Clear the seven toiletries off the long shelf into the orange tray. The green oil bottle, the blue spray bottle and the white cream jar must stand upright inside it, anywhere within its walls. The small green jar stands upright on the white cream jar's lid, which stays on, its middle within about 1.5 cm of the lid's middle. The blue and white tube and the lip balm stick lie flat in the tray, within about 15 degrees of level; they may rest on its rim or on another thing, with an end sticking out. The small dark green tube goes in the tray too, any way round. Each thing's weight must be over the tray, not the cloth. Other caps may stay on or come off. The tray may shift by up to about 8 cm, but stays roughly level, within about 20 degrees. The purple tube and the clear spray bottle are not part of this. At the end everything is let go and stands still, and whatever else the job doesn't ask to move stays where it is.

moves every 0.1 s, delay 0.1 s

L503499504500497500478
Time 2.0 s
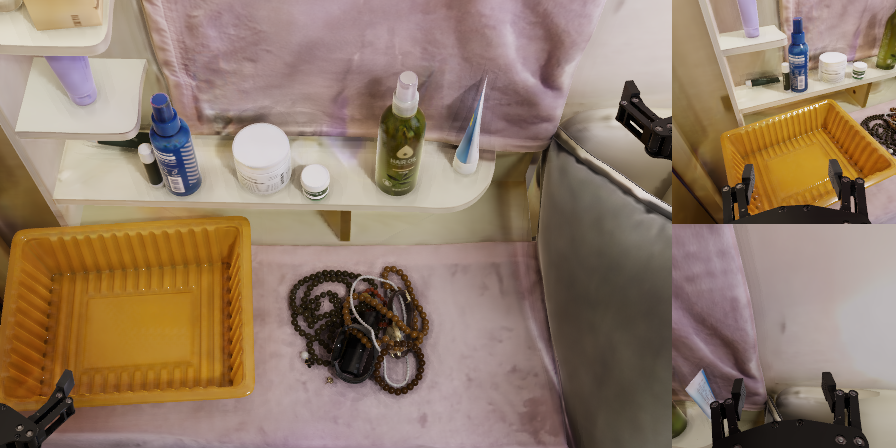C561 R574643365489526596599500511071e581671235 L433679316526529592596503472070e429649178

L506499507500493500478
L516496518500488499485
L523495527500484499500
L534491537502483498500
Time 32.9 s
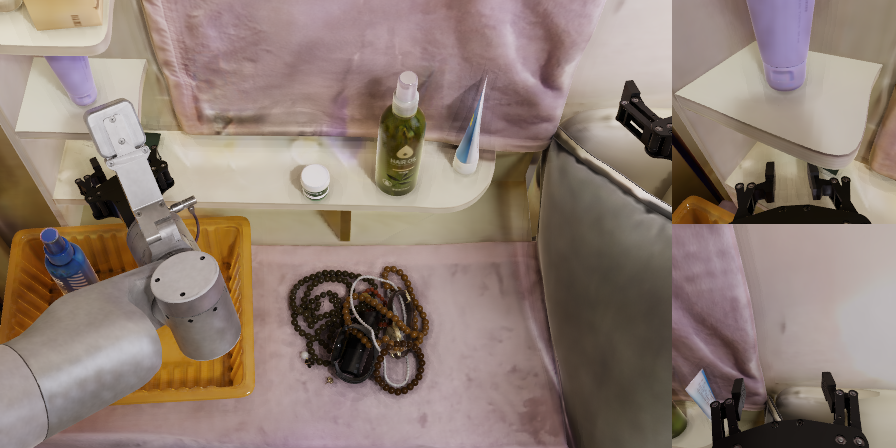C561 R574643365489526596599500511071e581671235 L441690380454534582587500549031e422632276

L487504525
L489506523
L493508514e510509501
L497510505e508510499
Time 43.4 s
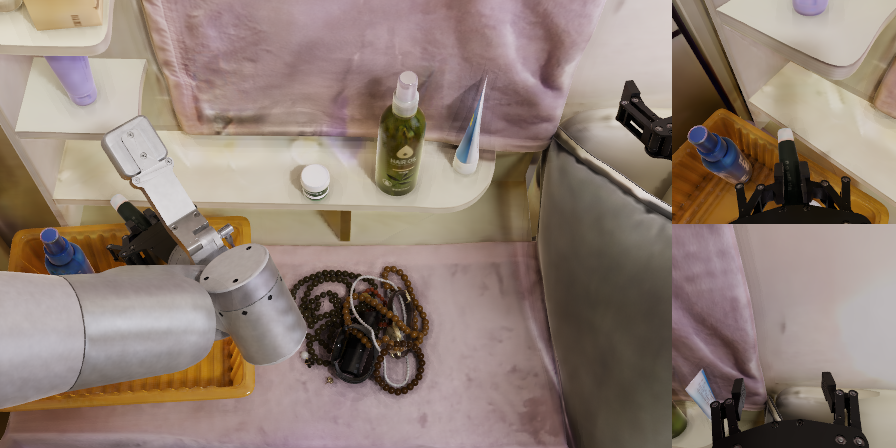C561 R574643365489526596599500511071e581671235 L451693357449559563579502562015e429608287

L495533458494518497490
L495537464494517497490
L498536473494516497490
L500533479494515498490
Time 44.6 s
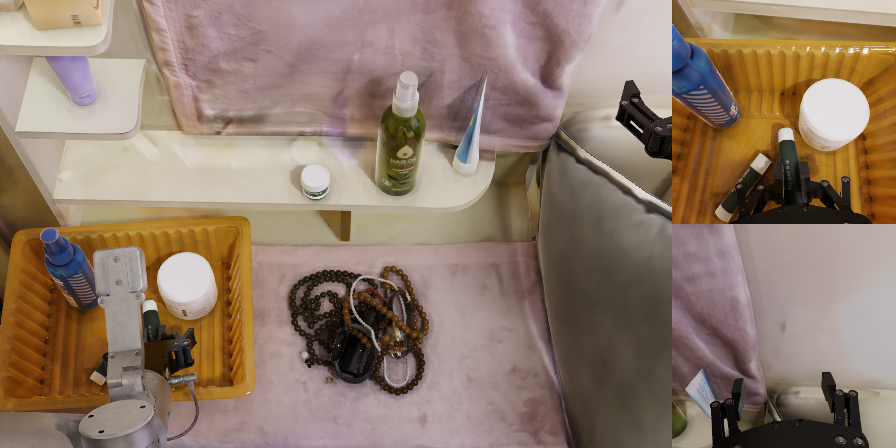C561 R574643365489526596599500511071e581671235 L452717338487570570598500518015e408615272

L500503499
hold
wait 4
L501501500500500500519
L500501500500500500519
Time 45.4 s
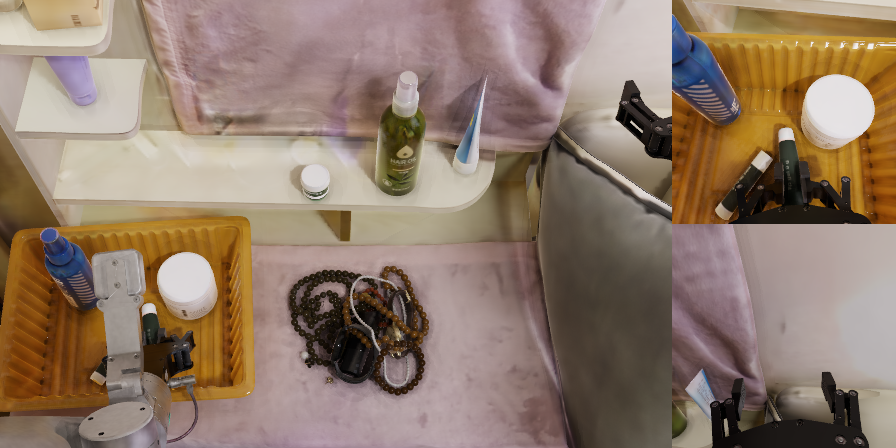C561 R574643365489526596599500511071e581671235 L451718338487571569598500518015e408617271

L500500500500500500516
hold
hold
hold
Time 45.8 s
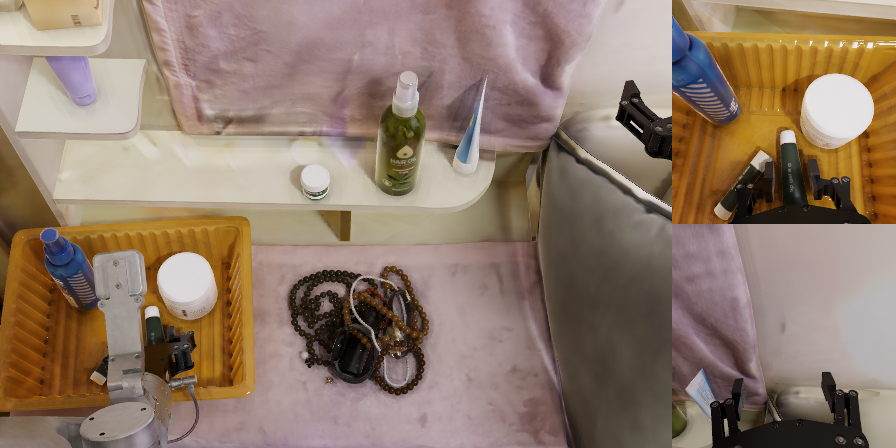C561 R574643365489526596599500511071e581671235 L452718338487571569598500518032e408617271

hold
L501490496
L501481492
L514472501500501500500
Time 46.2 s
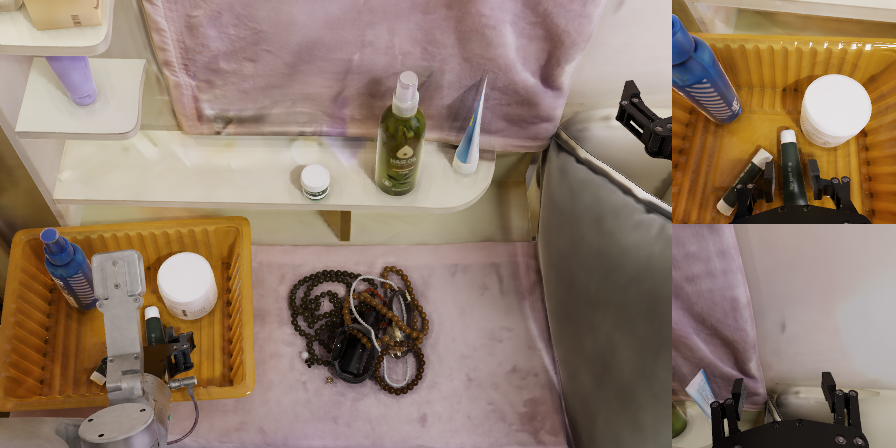C561 R574643365489526596599500511071e581671235 L452716337487571569598500519032e407615270

L526468511500503500500
L540465522502508499500e506493508
L543467527502512499500e507495508
L544470529501512499518
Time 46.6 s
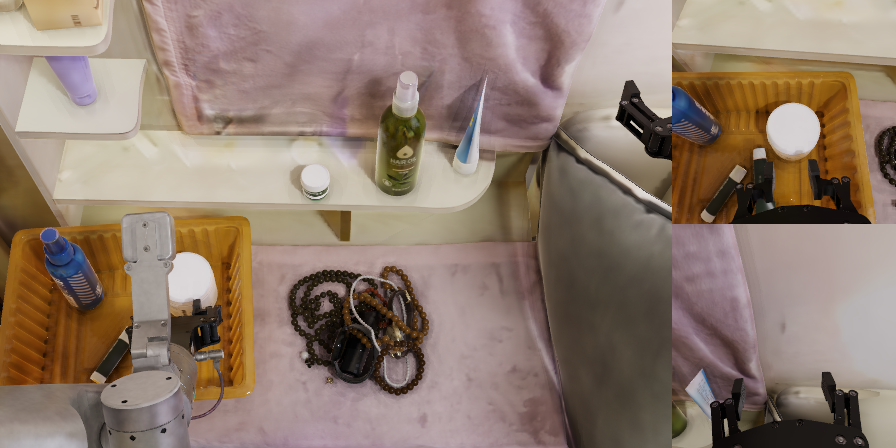C561 R574643365489526596599500511071e581671235 L463704341492571570599500511032e408611272

L543471531502512500518
L544472532502513500512
L544474532502513500500
L538477529502513500500e513498511
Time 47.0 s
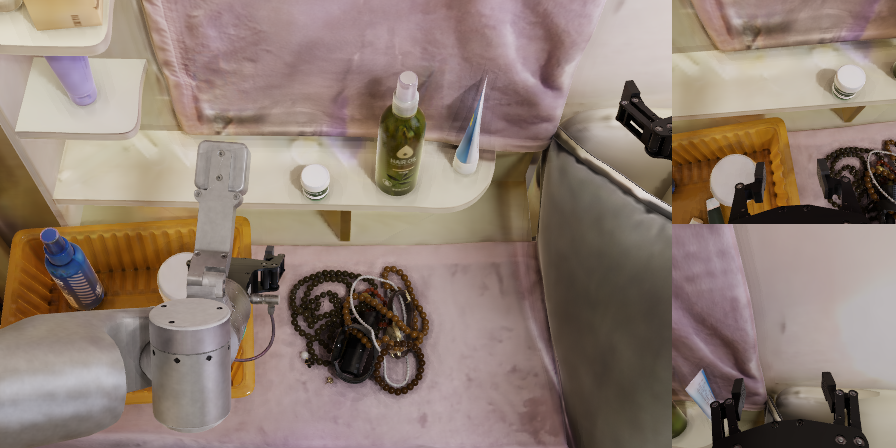C561 R574643365489526596599500511071e581671235 L480693353505570571600500493049e414608278

L533481524502513500500e510500507
L522489517501511499500
L516493513501511500500
L508497510501508500500
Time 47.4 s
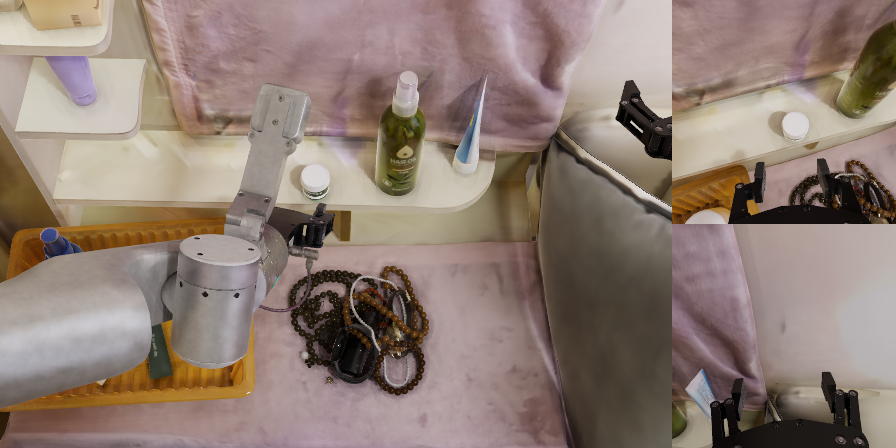C561 R574643365489526596599500511071e581671235 L492687362519568571597500475049e417607281

L505501507501505500500
L501503503
L500502501
L500502499
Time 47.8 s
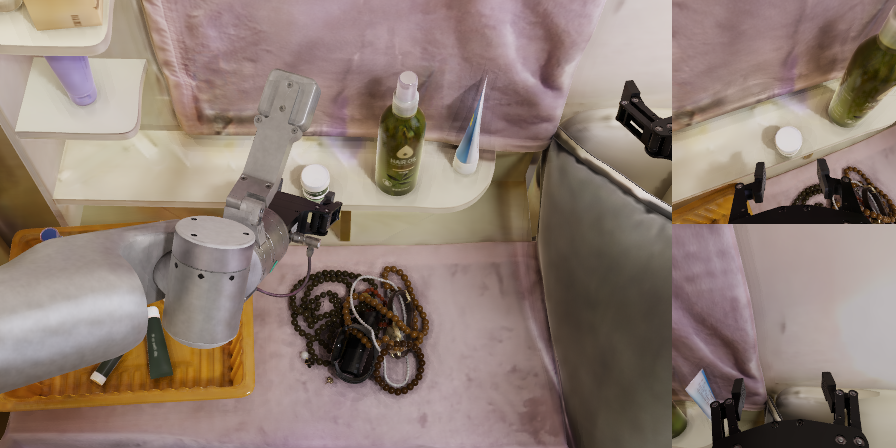C561 R574643365489526596599500511071e581671235 L494686365523567570595500469049e418607281

L500502499
L500502499
L500502499
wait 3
L502507506
L504513513
L506517517
L506517518
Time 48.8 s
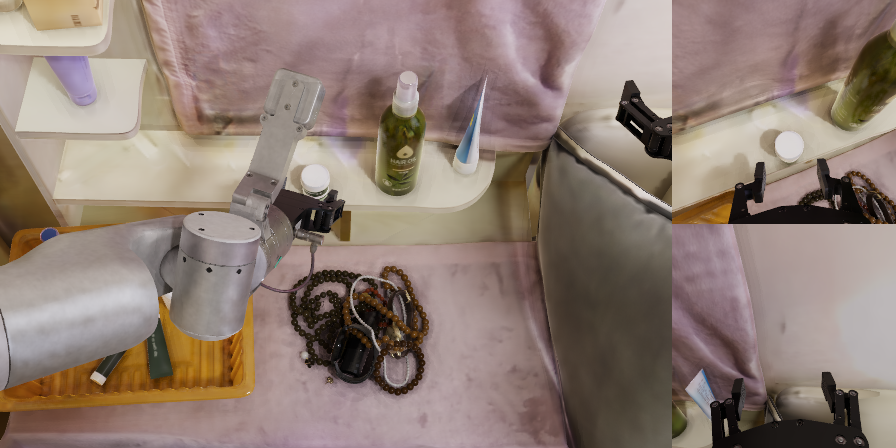C561 R574643365489526596599500511071e581671235 L495690368523568570595500469049e421608283

L504511511
L502510509
L503510510
L503508508
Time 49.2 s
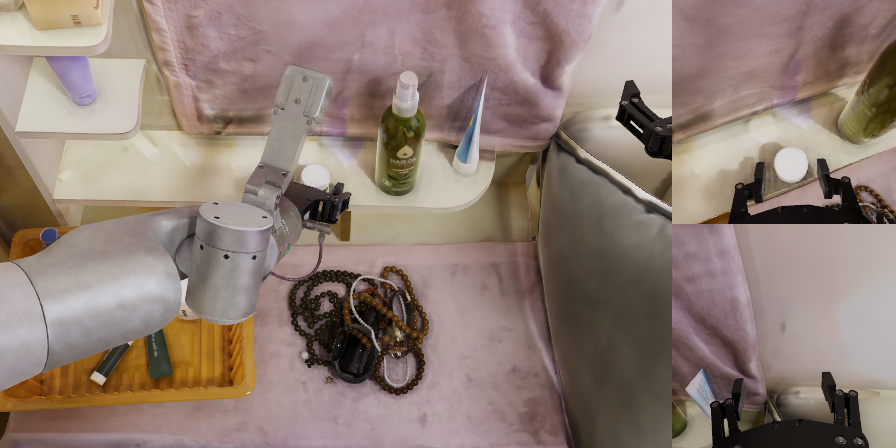C561 R574643365489526596599500511071e581671235 L497695373523568570595500469049e425611285

L501503504500500500460
L500501502500500500460
L500500500500500500462
L500500500500500500470
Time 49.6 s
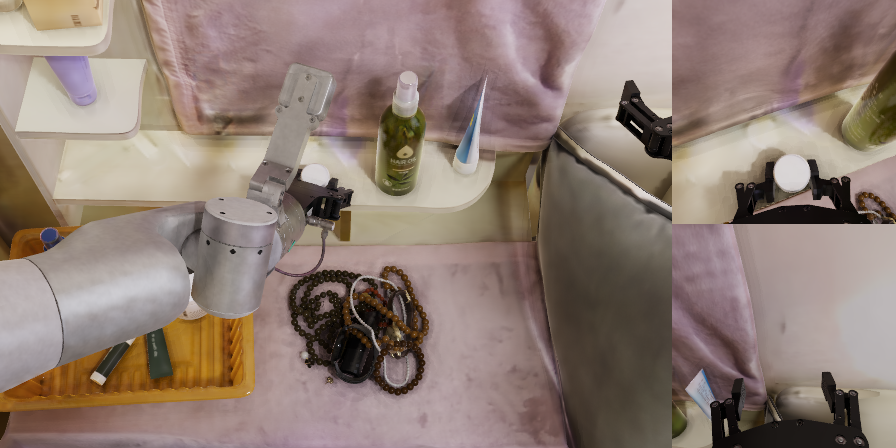C561 R574643365489526596599500511071e581671235 L497696375523568570595500469031e427612286

L500500500500500500470
L499500500500500500470
L499494500
L499488500
L500484501
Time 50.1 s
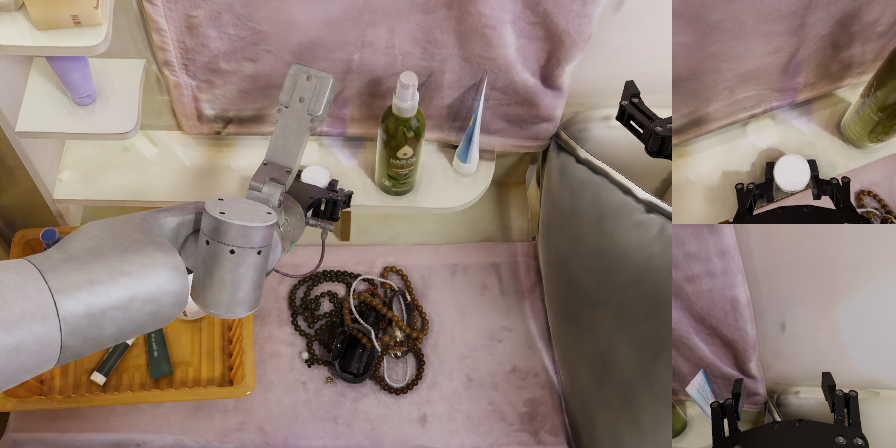C561 R574643365489526596599500511071e581671235 L497696374523568569595500468031e427612286

L501483502e494498497
L501489502e496501498
L501495502
hold
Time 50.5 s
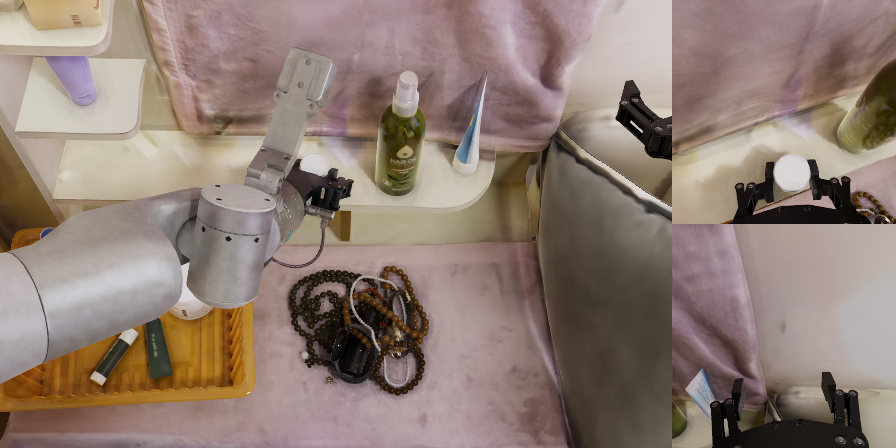C561 R574643365489526596599500511071e581671235 L497691374523568570595500468031e425611285

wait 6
L493498495
L487496490
L473498484
L465502479
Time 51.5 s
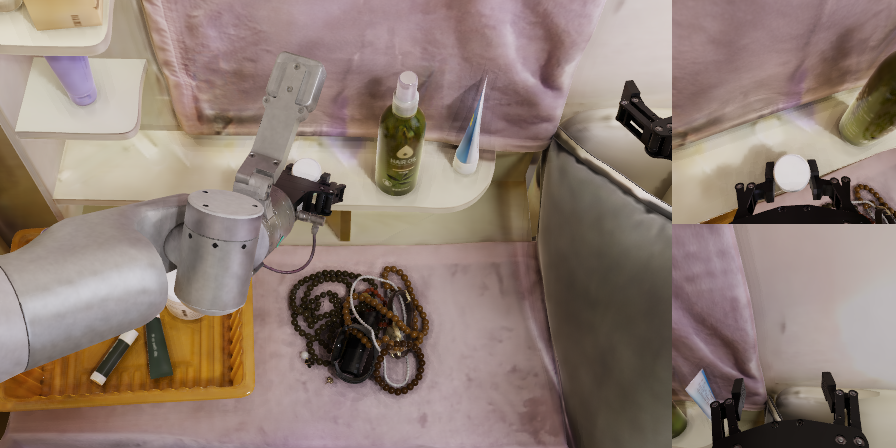C561 R574643365489526596599500511071e581671235 L494690372523568570595500468031e421610283

L456509475
L454511474
L453516475e467506467
L455519476e471509467
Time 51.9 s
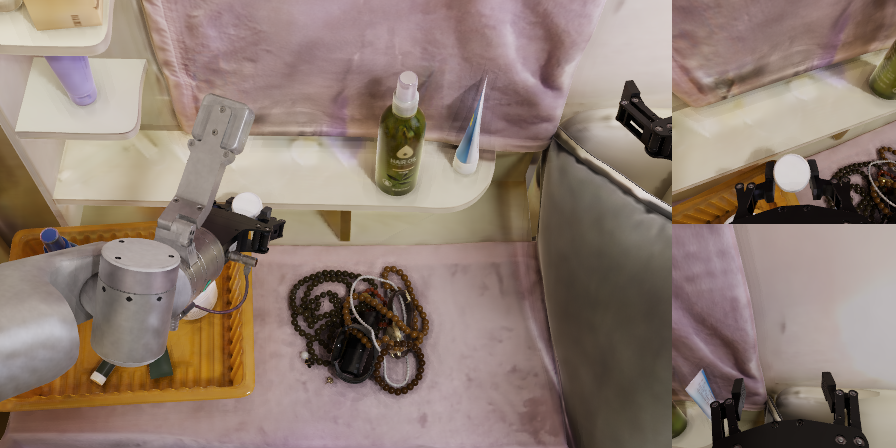C561 R574643365489526596599500511071e581671235 L477693362523567570595500468031e409609273

L463521479
L470519484
L479517487
L483516490
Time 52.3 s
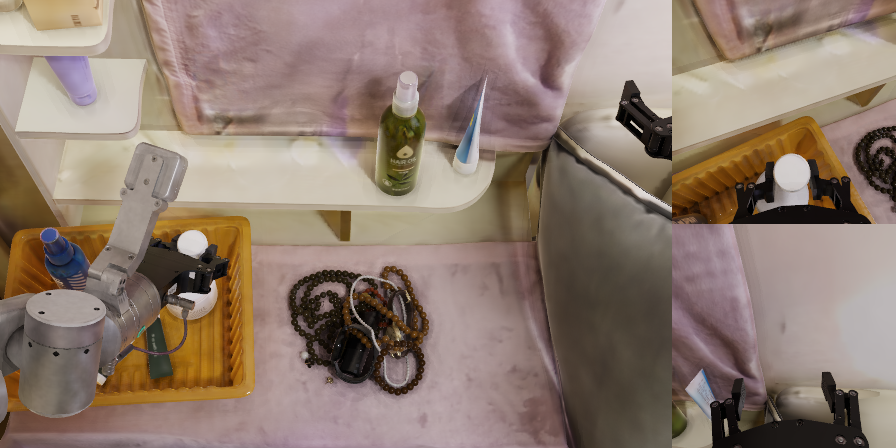C561 R574643365489526596599500511071e581671235 L464700355523567570595500468031e401611264

L492512495
L496510498
L500506499
L500505499
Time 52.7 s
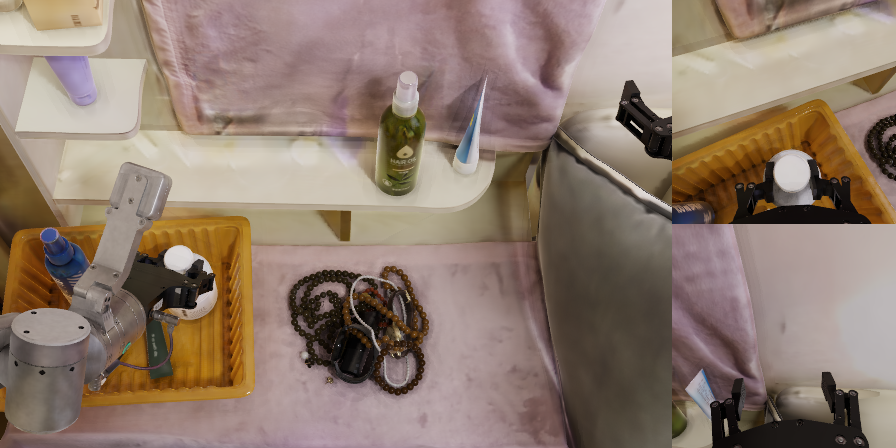C561 R574643365489526596599500511071e581671235 L461704354523568570595500469031e400612262

L500505499
L500505499
L500505498
L501504498
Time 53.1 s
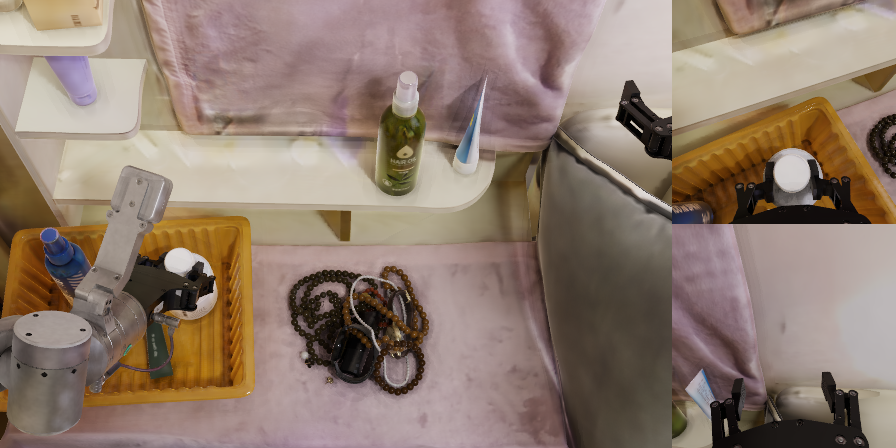C561 R574643365489526596599500511071e581671235 L460706354523568570595500469031e401613263

L501504499
L500504499
L500504499
L500504498
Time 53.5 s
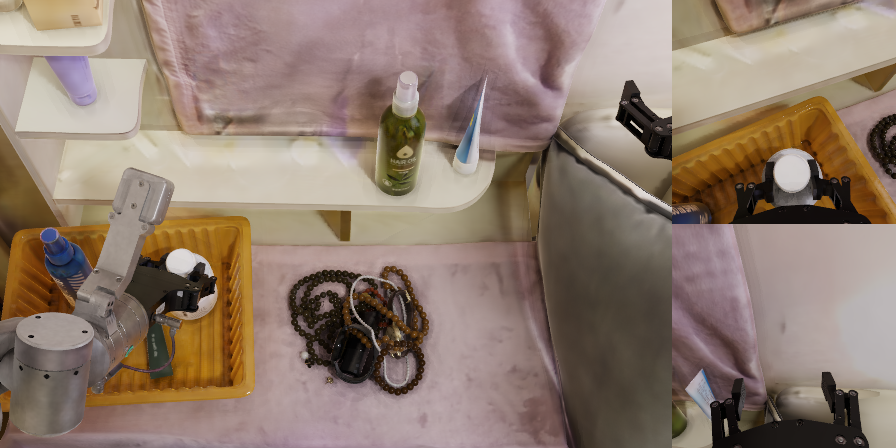C561 R574643365489526596599500511071e581671235 L461706354523567570595500469031e401613263

L500503497
L499503497
L499503497
L500503497
L500503498
L500503498
L500502498499500500516
L499502498499500500516
L499502498499500500514
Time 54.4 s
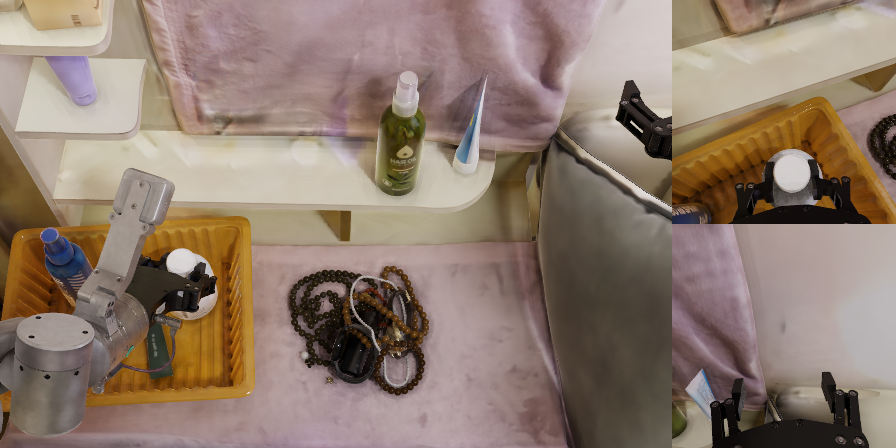C561 R574643365489526596599500511071e581671235 L461707353523568570595500469036e401613263

L500497502
L500497502
L500498502
L500498502
L499489498
L498481494
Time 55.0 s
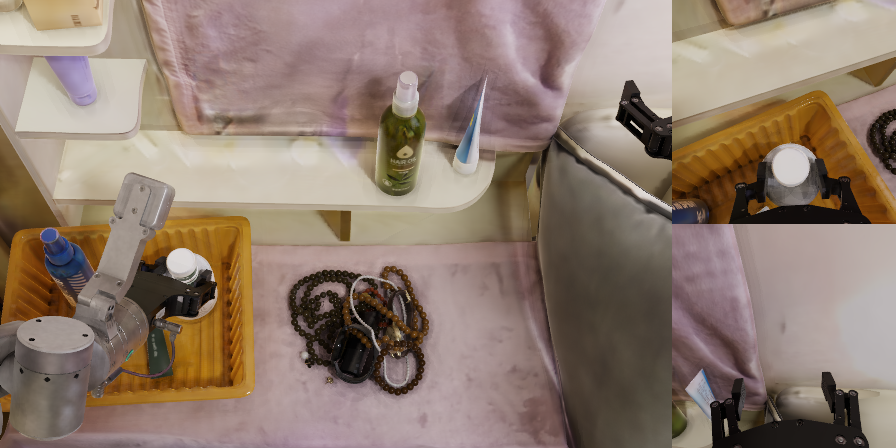C561 R574643365489526596599500511071e581671235 L461707353523568569595500469045e401613263

L506469496
L515463498501501500500
L533462506506502498500
L543467511510502496500
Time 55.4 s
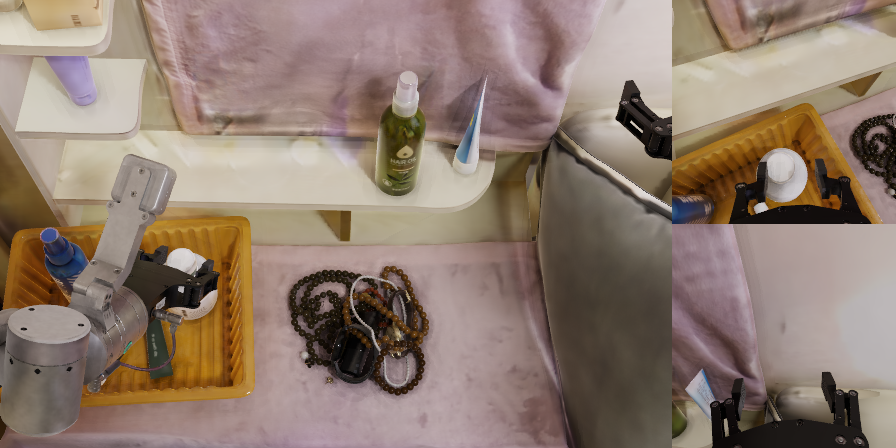C561 R574643365489526596599500511071e581671235 L464696351523567570595500469045e399610261

L551473511510503496521e513513515
L551478510508503496521e515516517
L553480508507503496514
L553479509508503496500
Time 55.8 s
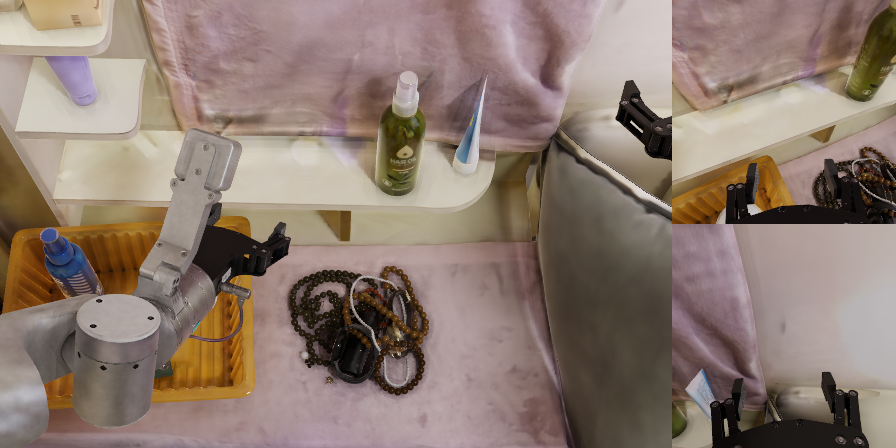C561 R574643365489526596599500511071e581671235 L483684357528556578594500466064e404613267

L552480509509503496500
L551481509509503496500
L545484507508503497500e523519515
L538486507508503497500e520519510
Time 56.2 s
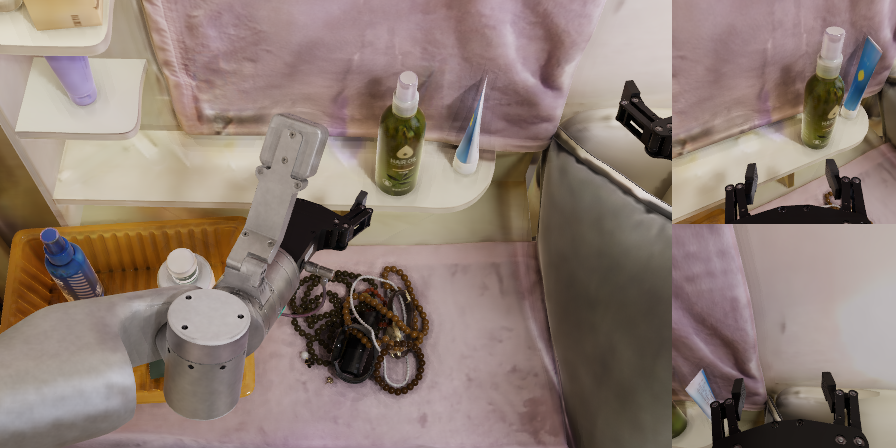C561 R574643365489526596599500511071e581671235 L503676361534544583593500462065e413617275

L526494505507502496500
L520496504507502497500
L512500504505501498500
L508502504503501498500
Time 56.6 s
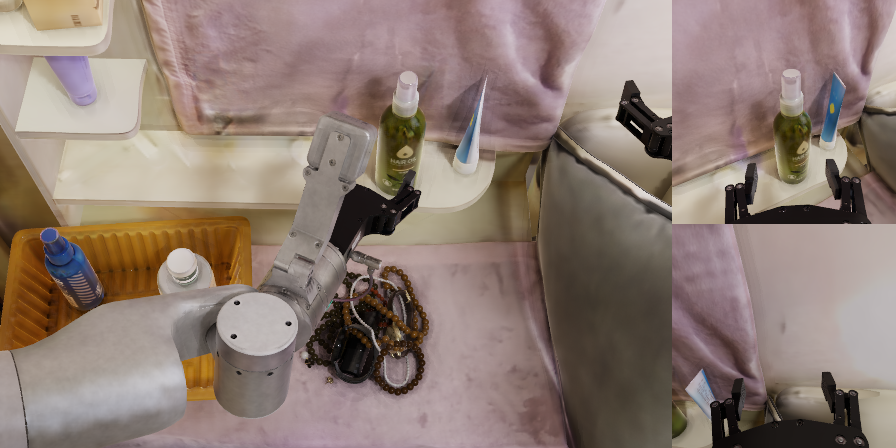C561 R574643365489526596599500511071e581671235 L513672364538533587592500460065e419622278

L503503502
L502503499
L501502499
L501502499
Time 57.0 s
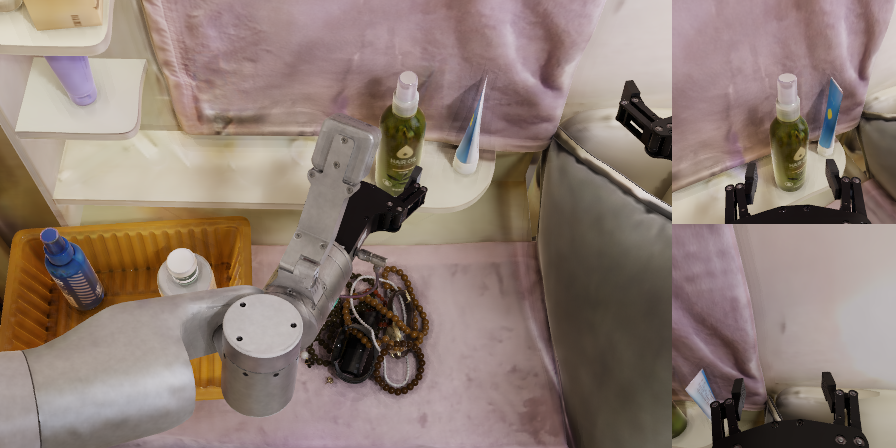C561 R574643365489526596599500511071e581671235 L514672365539530587591500459065e420624279

L501502499
L501501499
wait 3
L503503506
L506505513
L507507518
L508506520
L508506520
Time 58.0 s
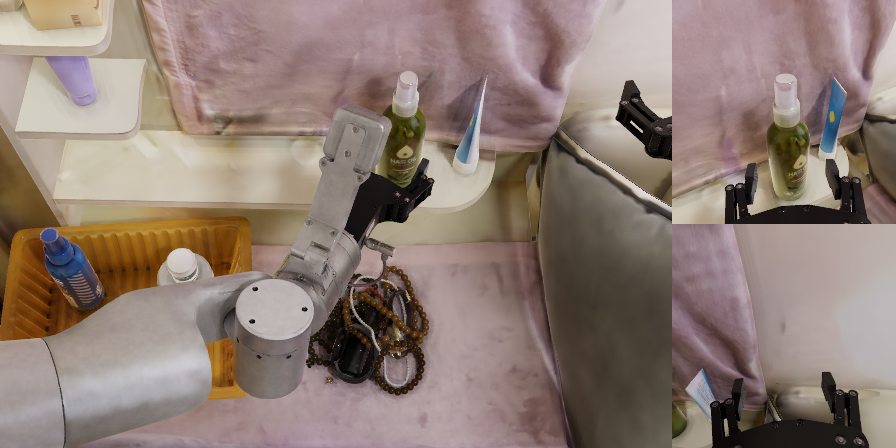C561 R574643365489526596599500511071e581671235 L516675370539531587591500459065e424625281

L509505520
L505502512
L504502510
L504503512
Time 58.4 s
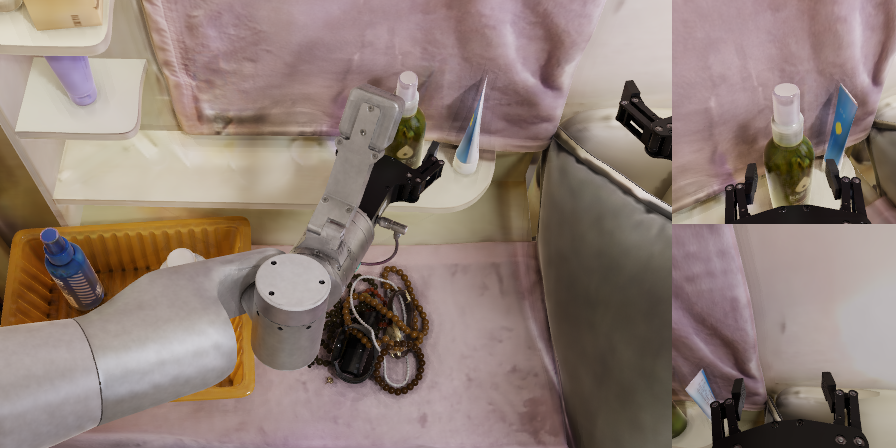C561 R574643365489526596599500511071e581671235 L519677376539531587591500459065e429626283

L503502509
L501500504500499500460e502506498
L500499501500499500460e500505498
L499499500500500500460
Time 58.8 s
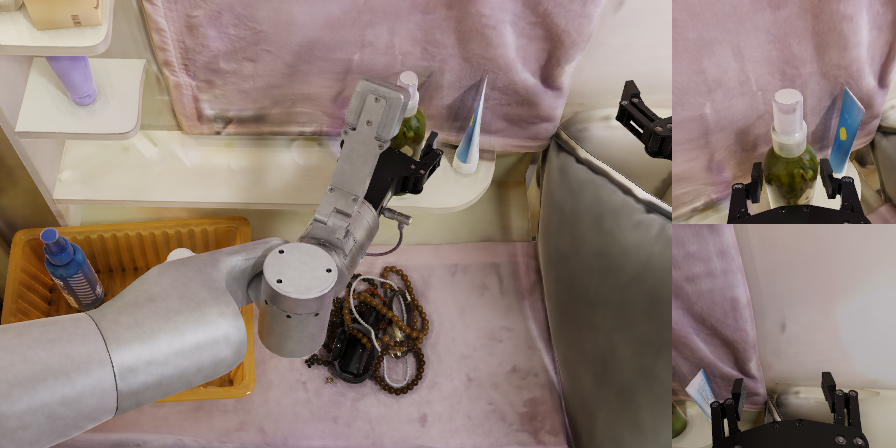C561 R574643365489526596599500511071e581671235 L520677378539531587591500459051e431627284

L499499500500500500460
L499499500500500500460
L500500501500500500460
L500494501
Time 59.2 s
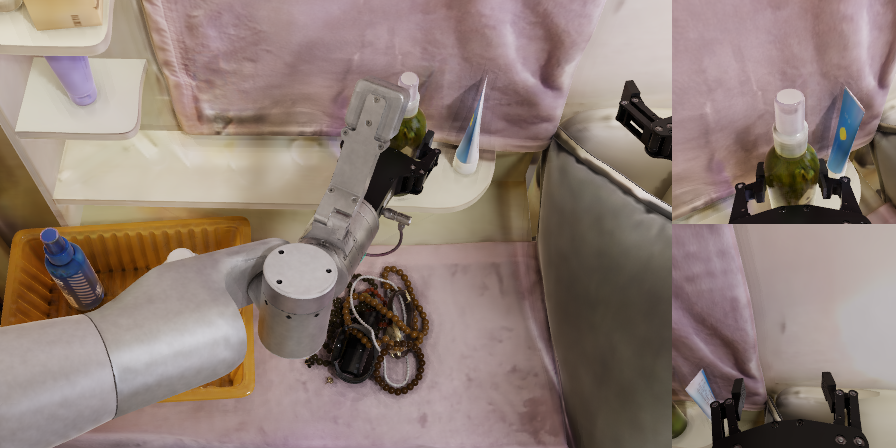C561 R574643365489526596599500511071e581671235 L520677378539531587591500459047e431628283

L500488501
L500483501
L500481502
L500487502
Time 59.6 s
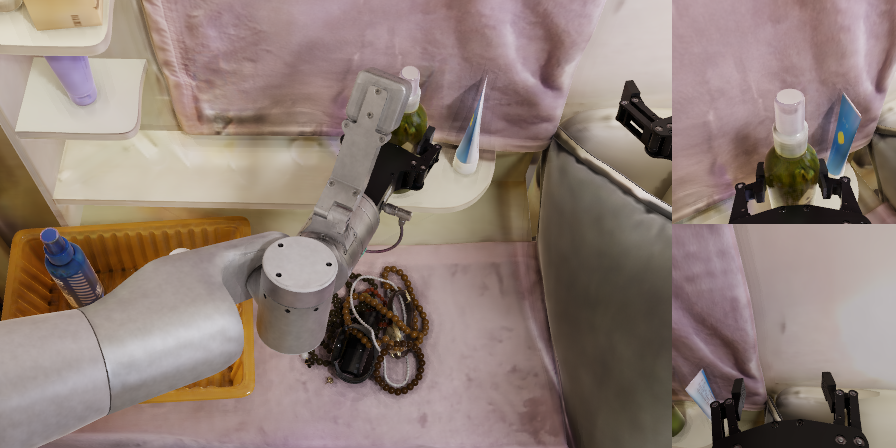C561 R574643365489526596599500511071e581671235 L520675378539532587591500459047e430626283

L500492502
L500495501
L500496502
L500496502
L500496502
L500496501
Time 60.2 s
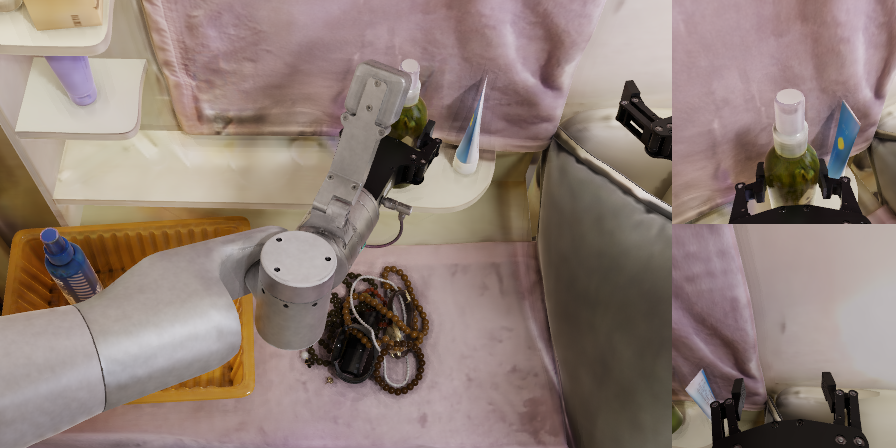C561 R574643365489526596599500511071e581671235 L520673378539531587591500459047e429625284

L500497500
L500499500
hold
hold
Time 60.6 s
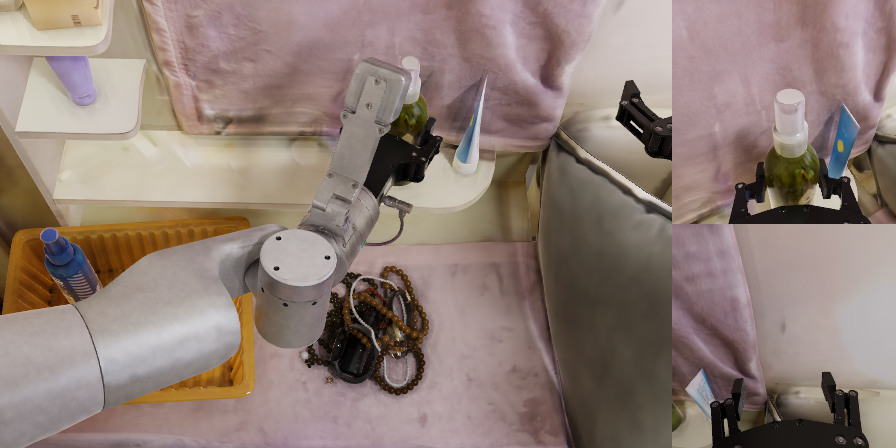C561 R574643365489526596599500511071e581671235 L520672378539531587591500459047e429625283

hold
L493499495
L486498490
L472499483
L463502477
L455505472
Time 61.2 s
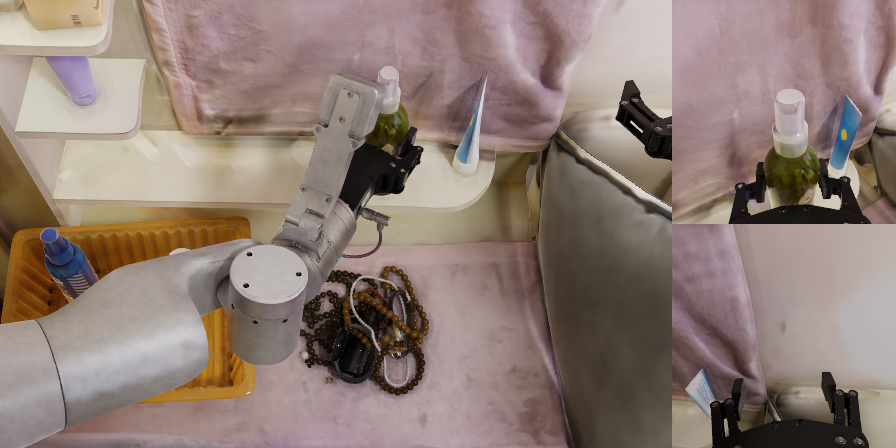C561 R574643365489526596599500511071e581671235 L513671373539530587591500459047e422624279

L454507468
L454508465e460499461
L454509464e463499458
L454511464
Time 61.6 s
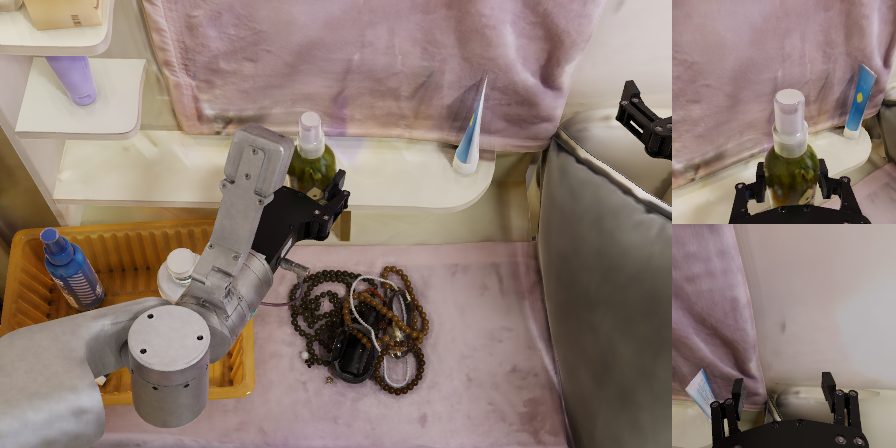C561 R574643365489526596599500511071e581671235 L495672361539530587591501459047e406621266

L455512464
L457517463
L457521463
L460529466
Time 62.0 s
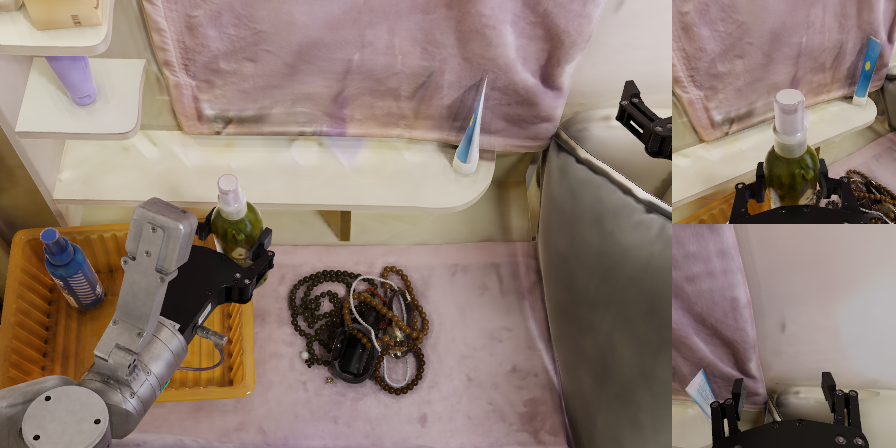C561 R574643365489526596599500511071e581671235 L478676347539529587591500459047e395618251

L463536469
L475541479
L484543488e503517497
L496535495e506520502
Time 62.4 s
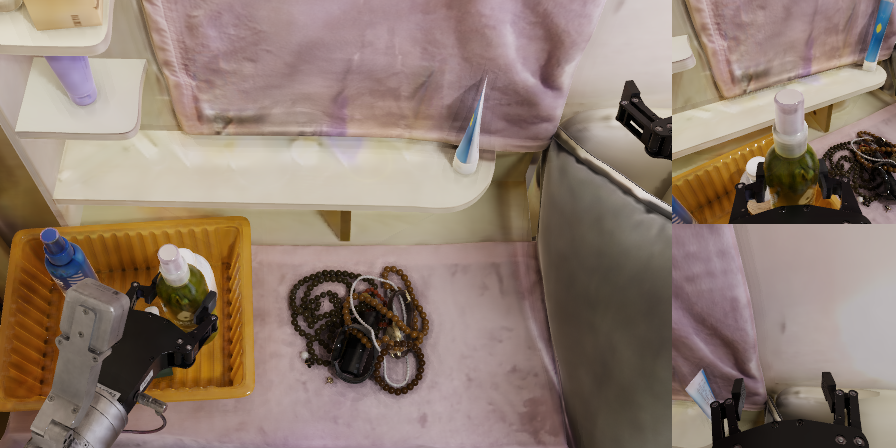C561 R574643365489526596599500511071e581671235 L466688337539530587591501459047e392617243

L499529499
L502518500
L501512499
L500508498
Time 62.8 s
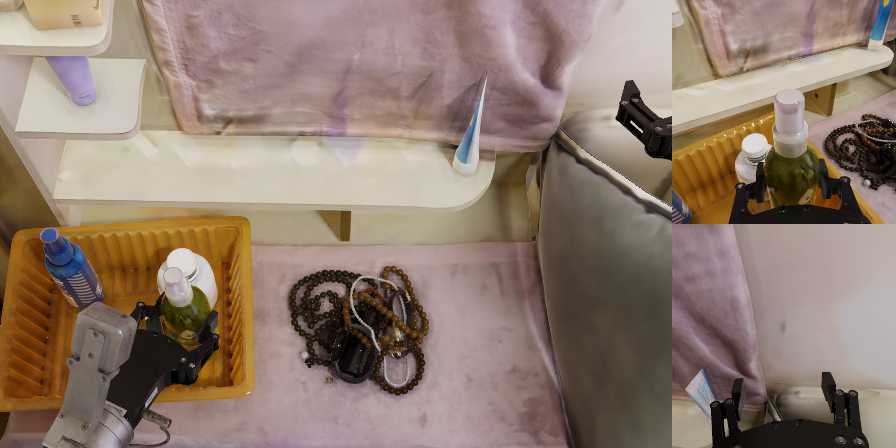C561 R574643365489526596599500511071e581671235 L465698337539530587591500459047e394623245

L500507498
L501506498
L501506498
L501506497
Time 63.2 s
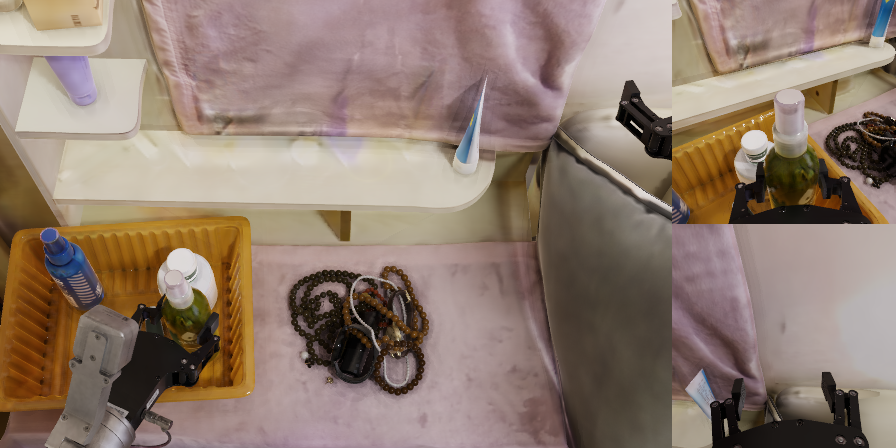C561 R574643365489526596599500511071e581671235 L465699337539530587591500459047e395624245

L500506497
L500506498
L500506498
L501505497
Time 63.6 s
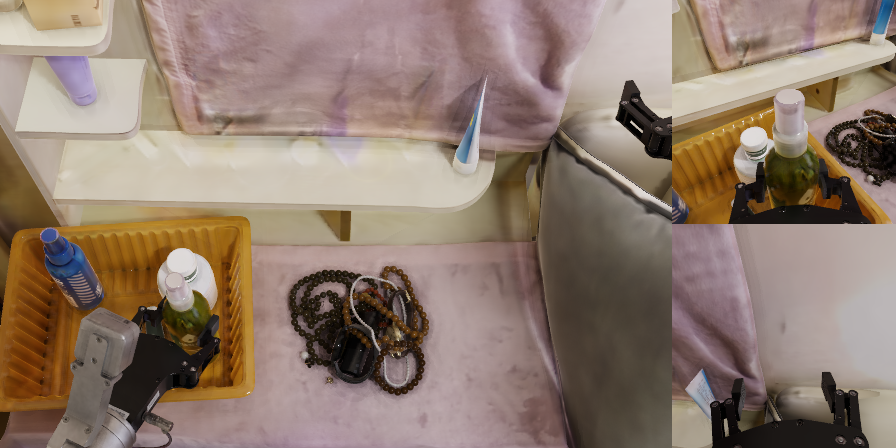C561 R574643365489526596599500511071e581671235 L465701337539530587591500459047e395625246

L501504497
L500503498
L500503498
L500503498
L500503498
L500502498
L500502498
L500502498
L500502499
L500502499
L500502499
L500502499
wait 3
L500501499500500500516
L500501499500500500516
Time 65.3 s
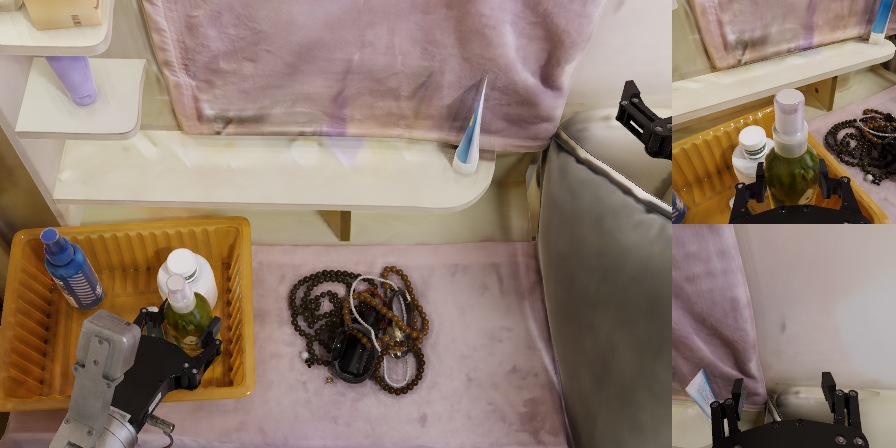C561 R574643365489526596599500511071e581671235 L465701337539530587591500459047e396625246

L500501499500500500514
L499495504
L500495504
L500496503
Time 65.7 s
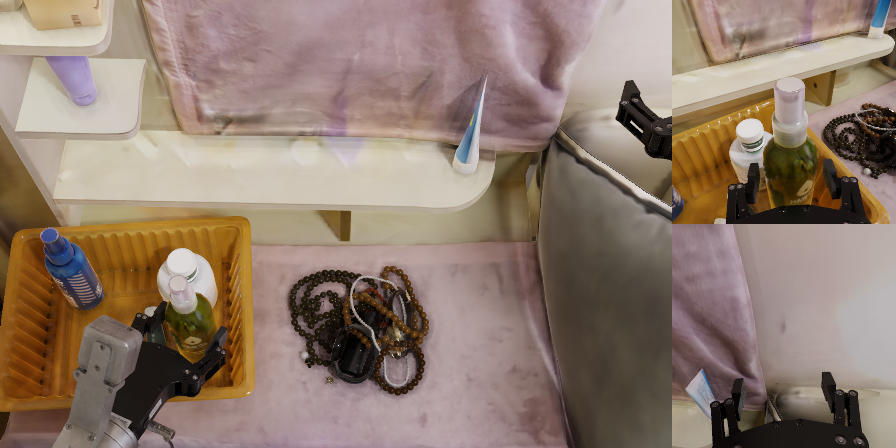C561 R574643365489526596599500511071e581671235 L465702336539531587591500459061e395625246

L500497502
L496491494
L493484487
L497476475
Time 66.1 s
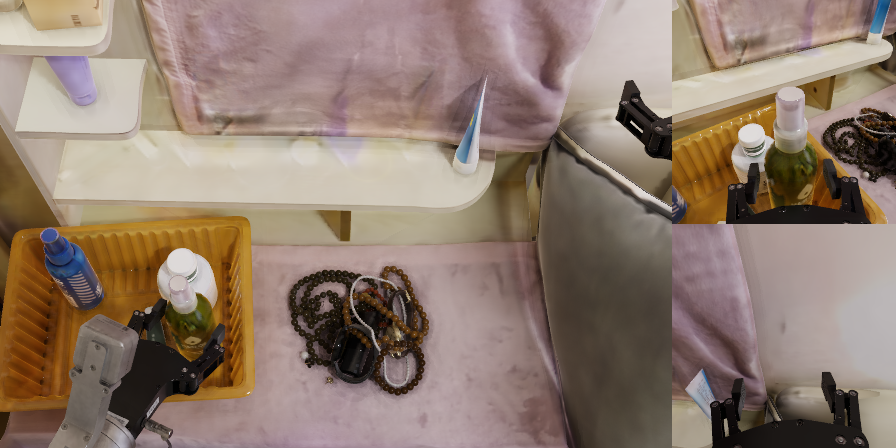C561 R574643365489526596599500511071e581671235 L464699335539530587591500459061e394624244

L503471465
L525474471500501499500
L543480482501503498500
L556486500503505497489
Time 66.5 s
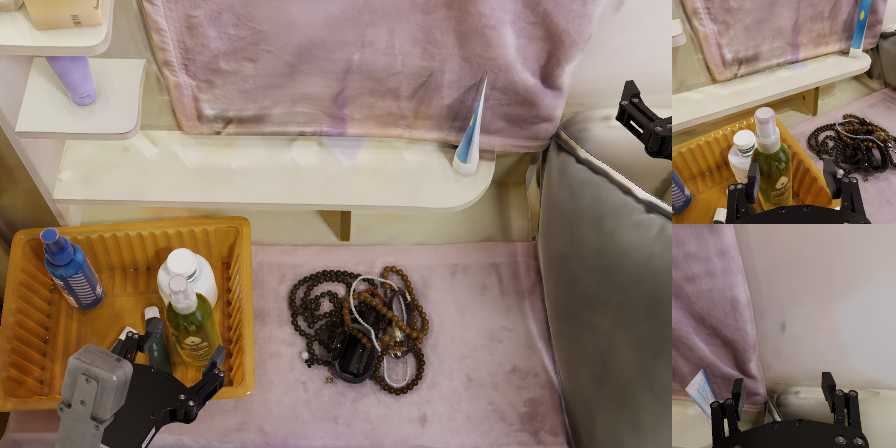C561 R574643365489526596599500511071e581671235 L470689325539529587591501459061e392619240

L555491515504505497489
L553492528505506497492e522533525
L550494533505505497500e525533523
L545497536504504497500
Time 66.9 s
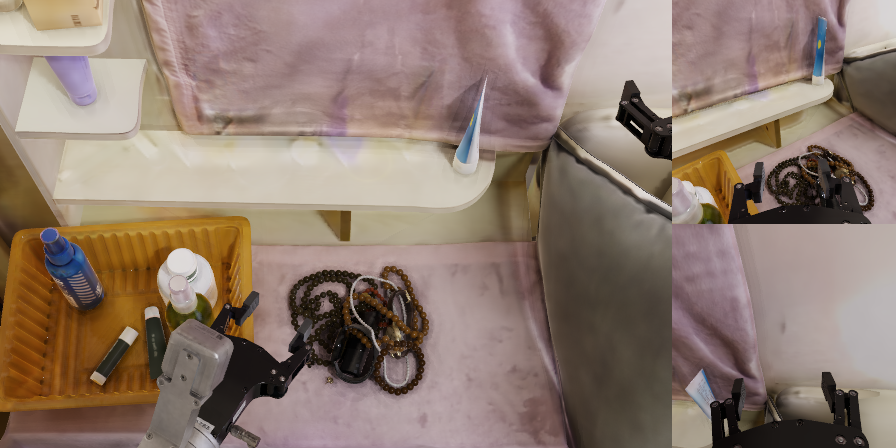C561 R574643365489526596599500511071e581671235 L491685332547523586588500452051e399629249

L545498538503504497500
L542496542504504498500
L542496543505504498500
L541498544505504497500
